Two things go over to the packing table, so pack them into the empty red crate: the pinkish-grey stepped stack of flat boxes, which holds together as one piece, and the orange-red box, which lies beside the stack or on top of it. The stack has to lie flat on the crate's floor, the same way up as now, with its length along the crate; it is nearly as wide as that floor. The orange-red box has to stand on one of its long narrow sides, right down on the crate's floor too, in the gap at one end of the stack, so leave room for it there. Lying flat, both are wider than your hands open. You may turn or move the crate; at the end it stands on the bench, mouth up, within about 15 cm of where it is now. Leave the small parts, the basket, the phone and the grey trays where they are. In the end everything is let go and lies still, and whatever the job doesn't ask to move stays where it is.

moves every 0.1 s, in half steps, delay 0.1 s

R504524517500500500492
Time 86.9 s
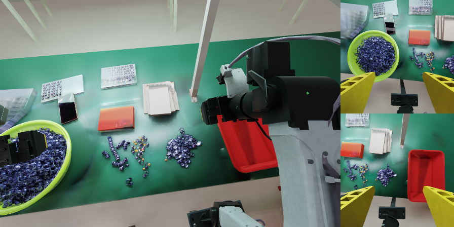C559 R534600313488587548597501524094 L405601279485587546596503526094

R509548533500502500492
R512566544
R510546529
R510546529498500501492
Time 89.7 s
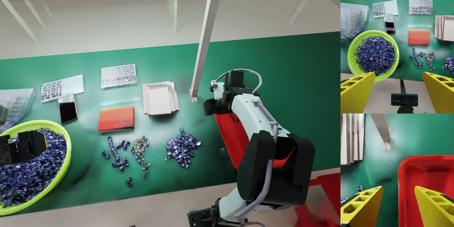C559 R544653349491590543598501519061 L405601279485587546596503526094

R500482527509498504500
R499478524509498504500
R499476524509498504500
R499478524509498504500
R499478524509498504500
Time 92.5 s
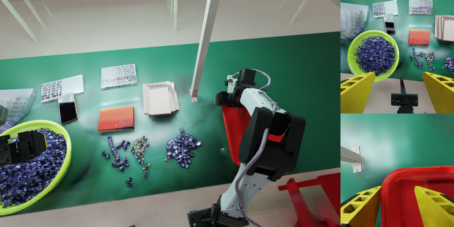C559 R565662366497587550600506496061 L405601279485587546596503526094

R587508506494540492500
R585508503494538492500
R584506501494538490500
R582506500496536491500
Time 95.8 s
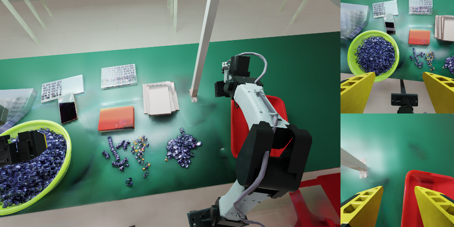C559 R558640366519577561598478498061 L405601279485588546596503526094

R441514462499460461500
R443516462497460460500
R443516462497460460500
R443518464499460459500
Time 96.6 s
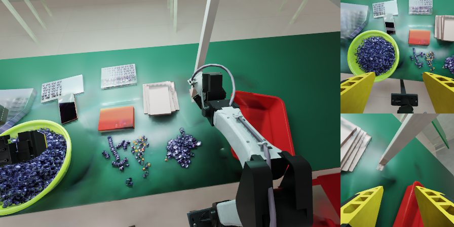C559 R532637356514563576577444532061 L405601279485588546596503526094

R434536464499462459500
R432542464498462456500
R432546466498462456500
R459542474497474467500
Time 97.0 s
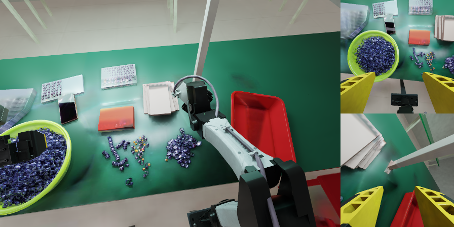C559 R518639351508557581557430543061 L405601279485588546596503526094

R461544473497476469500
R453546473499474467500
R457546474497478470500
R454554475497476469500
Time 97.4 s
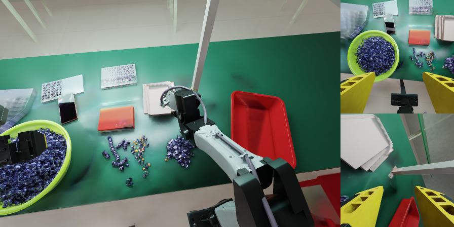C559 R508641348503553585541422548061 L405601279485588546596503526094

R450560476497476467500
R456566476495478468500
R455578473492478465500
R458578476492478465500
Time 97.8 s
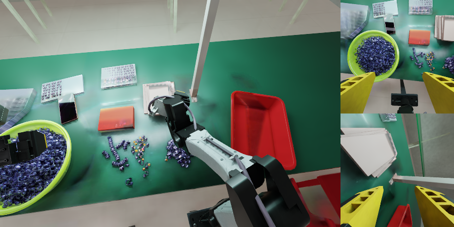C559 R497643345497548587526416547061 L405601279485588546596503526094

R456578476492478465500
R478570481492484472500
R486566482492488473500
R488564483491490475500
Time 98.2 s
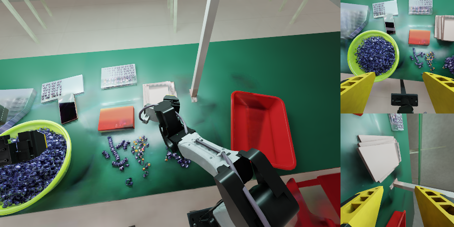C559 R490646342493547588512413548061 L405601279485588546596503526094

R484566482491488475500
R487562485493490478500
R491560486492492480500
R493562484490492479500
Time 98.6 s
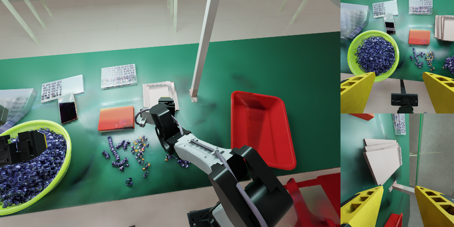C559 R485648341491546588505412547061 L405601279485588546596503526094

R495562485490492481500
R495560487492492482500
R497558487491494484500
R501558486491496484500
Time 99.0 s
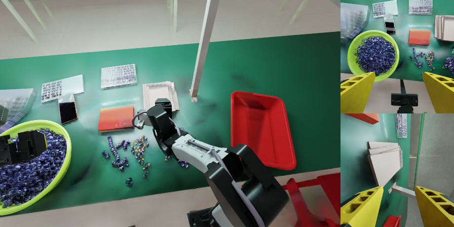C559 R483649340489546588500411546061 L405601279485588546596503526094

R507556487491498486500
R510554490491498488500
R511556488491498488500
R511556488491498488500
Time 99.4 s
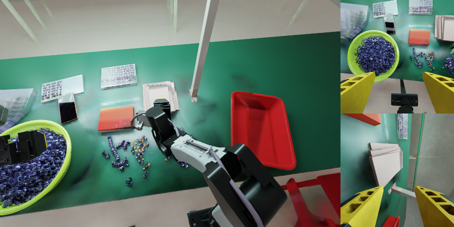C559 R482650340489546588498411546061 L405601279485588546596503526094

R511556488489498487500
R510546490490500490500
R505522495495500495500
R504512499
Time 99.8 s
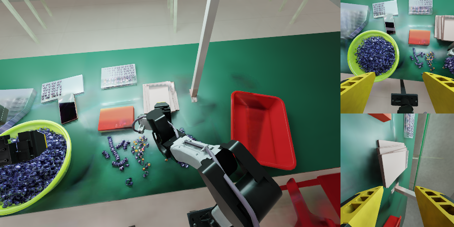C559 R483656338490549586494413549061 L405601279485588546596503526094

R502506499
R502504500
hold
hold
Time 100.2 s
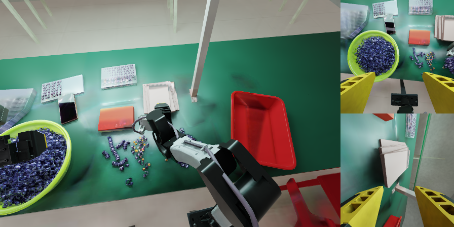C559 R483657338490550586493413550061 L405601279485588546596503526094

R500528510502502500500
R500556518506502501500
R500566516
R504574517501502496500
R502566527506504499500
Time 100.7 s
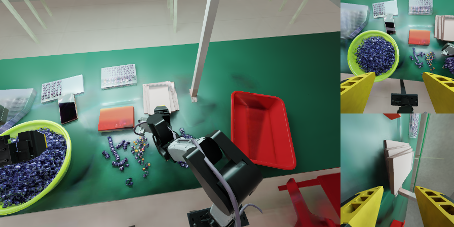C559 R482665340490548587494412547061 L405601279485588546596503526094

R503548530504504499500
R506528528
R500500500500500500500
R500500500
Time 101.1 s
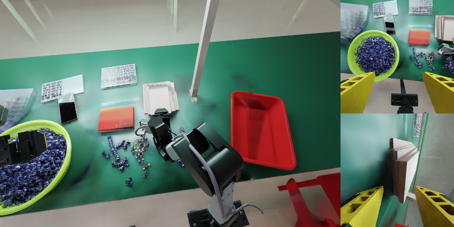C559 R482671343491545589494411545060 L405601279485588546596503526094

R501502496
R503502497
R504502511498500500489
R506504526499502498489
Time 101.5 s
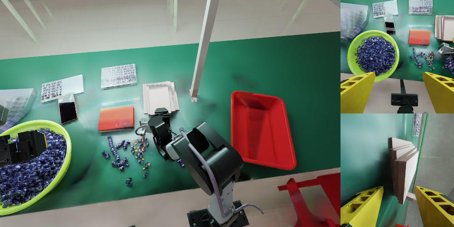C559 R482672343491546589494411545057 L405601279485588546596503526094

R501500541500500500506
R496494554502500500511
R494498552500498500505
R492504545
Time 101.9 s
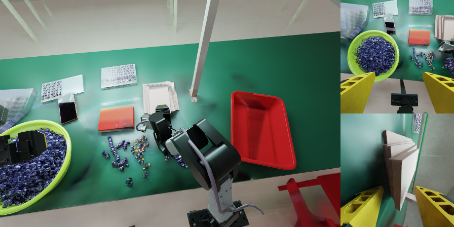C559 R483671349494545589495411545059 L405601279485588546596503526094

R491504531498496501490
R490506516498496501490
R490500508500496502484
R490494508501496504488
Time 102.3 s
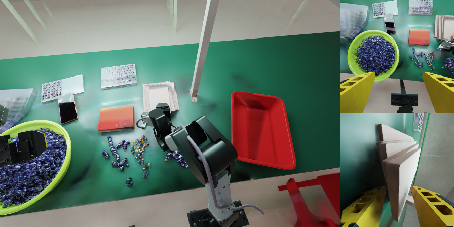C559 R483673352495546588494411546047 L405601279485588546596503526094

R490484508501496504478
R490478506501496504483
R490472506501496504475
R490464506501496504477
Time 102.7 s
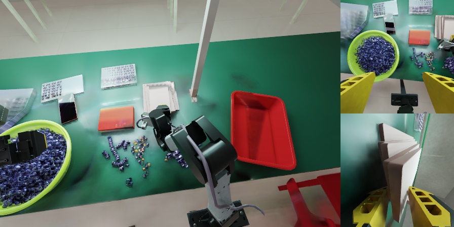C559 R483673352495547588493412546033 L405601279485588546596503526094

R489442502501496504468
R490420498503496505468
R491388494507496506468
R489362493510496509490
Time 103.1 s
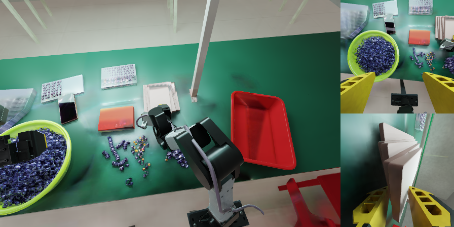C559 R484670350496551586492414551033 L405601279485588546596503526094

R485336494514496511490
R478352507519496515490
R472332514527496518490
R470350522526498520490
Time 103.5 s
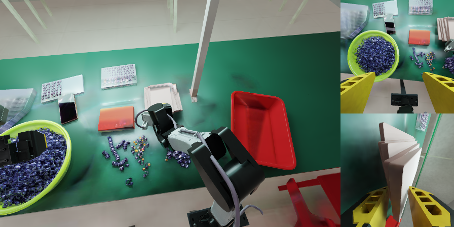C559 R486663345497557582487418556033 L405601279485588546596503526094

R475368521526498520490
R474384525526500520490
R477398521525500518490
R477400521523500518490
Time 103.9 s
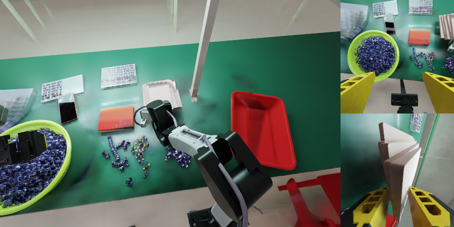C559 R486658345496556583488417555033 L405601279485588546596503526094

R478398524523500518490
R481408520521500517490
R489434514516500512490
R495474505507500506490
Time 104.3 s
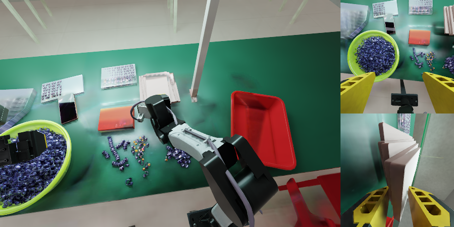C559 R483647348493548587492412547032 L405601279485588546596503526094

hold
R500510498
R500510498
R500510498
R500510498
R502510499
R502510499
R502510499
R502508499
R502510499
R509504471
R517500442
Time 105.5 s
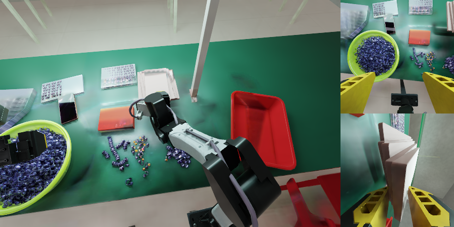C559 R482644348492546588494411546032 L405601279485588546596503526094

R525494418
R523482436
R528474439505506503490
R534480432504508501490
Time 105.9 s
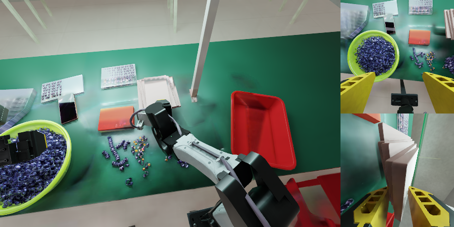C559 R484644338490547588493412547032 L405601279485588546596503526094

R540486417502506500490
R532488442502506500490
R539486445502508500490
R548488441502508499490
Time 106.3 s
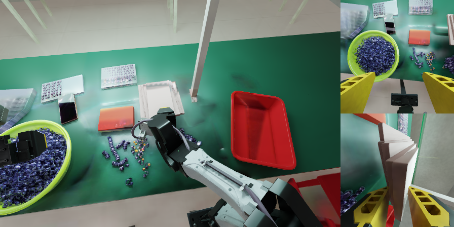C559 R487641326490547588494412546031 L405601279485588546596503526094

R552492436502508499490
R562488445504508499490
R571488451502510499490
R566494462500510498490
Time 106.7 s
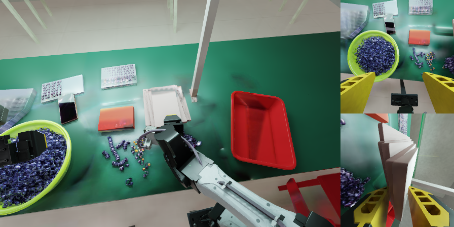C559 R495638316490546588494411546031 L405601279485588546596503526094

R572494473502510499490
R584496482500510498490
R580502483499508496490
R574502490499502494490
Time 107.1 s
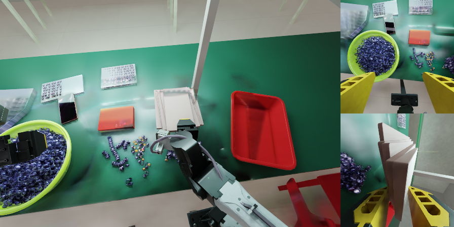C559 R506635312495545589498411545031 L405601279485588546596503526094

R573504496497498495490
R578508500496498493490
R574510499496496493490
R568512499495494495490
